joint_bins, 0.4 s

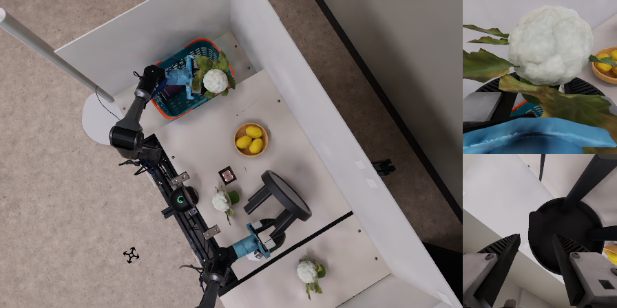R joints 37 59 -9 59 -53 98, 303 -254 331, 99 -10 -14, -3 71 -70, 61. L joints 45 86 -61 -71 63 -60, 382 388 378, 83 -36 -43, -51 -81 -30, 58. Camera 226 -17 1597, 6 9 -99, 86 -51 0

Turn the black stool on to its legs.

174 87 118 180 119 67 164 128 128 128 128 128 128 47
